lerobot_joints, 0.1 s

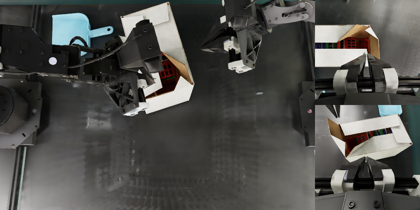R joints -27 -16 34 39 34 -54, 112 -83 234, -2 74 -68, 100 4 2, 0. L joints 0 -8 20 13 45 -24, 29 44 237, 15 -55 -82, -96 -29 2, 0. Camera -165 8 802, 24 3 -97, 1 -100 -3
{"right_j1.pos": -27.1, "right_j2.pos": -15.9, "right_j3.pos": 34.0, "right_j4.pos": 38.8, "right_j5.pos": 34.3, "right_j6.pos": -54.5, "right_grip.pos": 0, "left_j1.pos": 0.3, "left_j2.pos": -8.1, "left_j3.pos": 19.7, "left_j4.pos": 12.6, "left_j5.pos": 45.0, "left_j6.pos": -23.5, "left_grip.pos": 0}

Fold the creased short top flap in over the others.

{"right_j1.pos": -26.5, "right_j2.pos": -15.1, "right_j3.pos": 34.8, "right_j4.pos": 38.1, "right_j5.pos": 34.2, "right_j6.pos": -54.1, "right_grip.pos": 0, "left_j1.pos": -10.1, "left_j2.pos": -4.0, "left_j3.pos": 15.6, "left_j4.pos": 20.4, "left_j5.pos": 47.7, "left_j6.pos": -36.3, "left_grip.pos": 0}
